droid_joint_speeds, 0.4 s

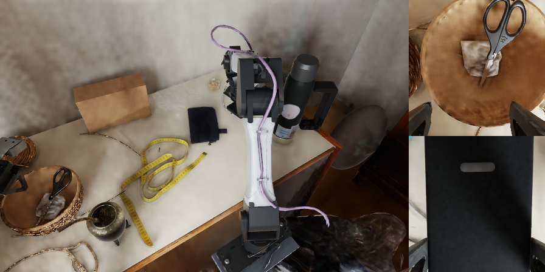R joints -28 132 108 -51 20 51, 419 -514 71, 5 -41 -91, -99 -14 1, 81. L joints 7 111 98 -70 11 51, 400 240 164, 15 -17 -97, -71 -70 1, 66. Camera -137 16 712, 57 -36 -74, -52 -85 1

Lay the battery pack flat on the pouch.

[0.20, -0.24, -0.38, 0.17, -0.11, -0.27, 0.56, 0.00, 0.00, 0.00, 0.00, 0.00, 0.00, 0.28]
